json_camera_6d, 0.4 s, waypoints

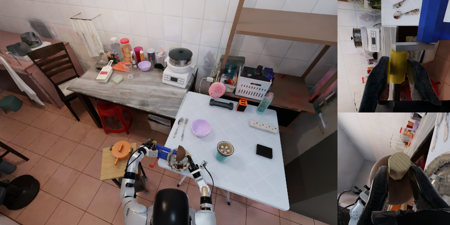R 121 277 967, -40 -82 40, 13 38 91, 25. L -106 186 1005, 45 -40 80, -11 86 49, 20. Camera 1034, -2 -65 -76
{"right": {"position": [0.121, 0.277, 0.967], "rotation": [0.906, -0.421, 0.049, 0.129, 0.384, 0.914], "gripper": 0.025}, "left": {"position": [-0.106, 0.186, 1.005], "rotation": [0.887, 0.309, -0.343, -0.110, 0.862, 0.494], "gripper": 0.020}}

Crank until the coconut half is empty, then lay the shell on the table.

{"right": {"position": [0.123, 0.277, 0.966], "rotation": [0.908, -0.416, 0.045, 0.128, 0.379, 0.916], "gripper": 0.000}, "left": {"position": [-0.105, 0.189, 1.001], "rotation": [0.873, 0.318, -0.371, -0.101, 0.860, 0.499], "gripper": 0.000}}
